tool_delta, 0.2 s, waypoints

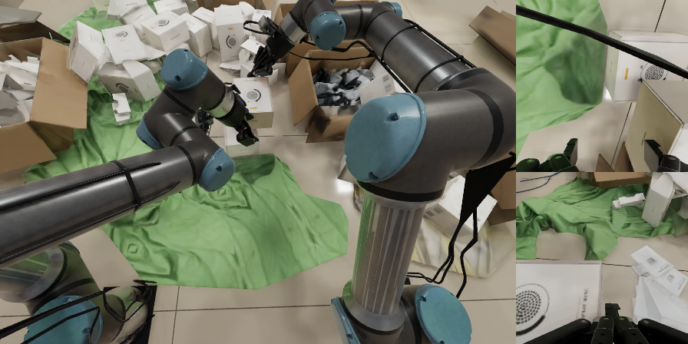R -16 523 640, -63 77 -11, -14 3 99, 0. L -10 541 425, 42 87 25, -20 -18 96, 73. Camera 751, 1 89 46, 100 -1 0

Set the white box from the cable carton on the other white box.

R505495528502500499500 L520496502498500498501
